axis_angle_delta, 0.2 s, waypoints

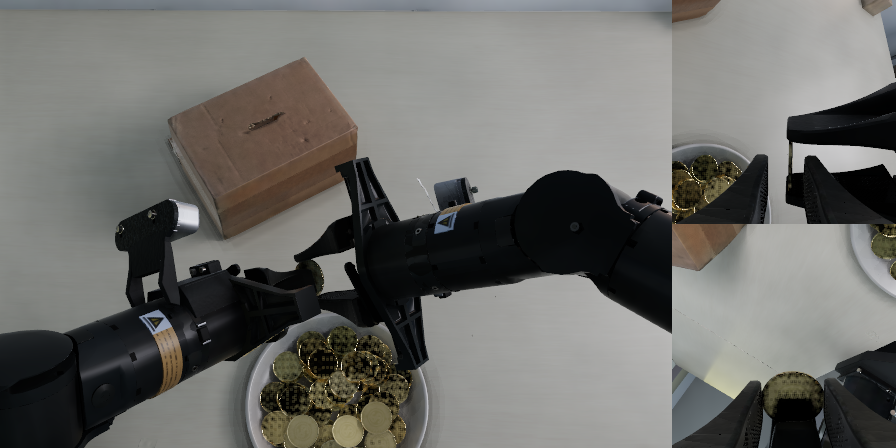R 191 12 211, 11 72 -68, -83 -31 -47, 33. L 179 36 217, 56 -58 -59, -10 -76 64, 18. Camera 4 -8 663, 47 2 -88, 3 -100 0

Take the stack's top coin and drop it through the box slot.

right position: 0.0 0.0 0.0; rotation: -0.45 0.84 0.29 0.1; gripper: 3.0
left position: 0.2 -0.2 -0.1; rotation: -0.96 -0.04 0.26 1.3; gripper: 1.5
